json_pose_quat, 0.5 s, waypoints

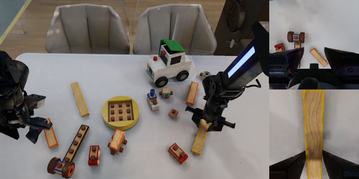R 356 -280 15, 0 -1 -100, 56 83 -1, 31. L 297 304 178, -15 11 -98, 31 95 6, 51. Camera 5 27 702, 64 -7 -76, -11 -99 0
{"right": {"position": [0.356, -0.280, 0.015], "rotation": [0.002, 0.291, 0.957, -0.003], "gripper": 0.031}, "left": {"position": [0.297, 0.304, 0.178], "rotation": [0.085, -0.156, -0.983, -0.045], "gripper": 0.051}}

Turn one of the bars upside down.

{"right": {"position": [0.357, -0.280, 0.016], "rotation": [0.000, 0.290, 0.957, 0.001], "gripper": 0.000}, "left": {"gripper": 0.052}}
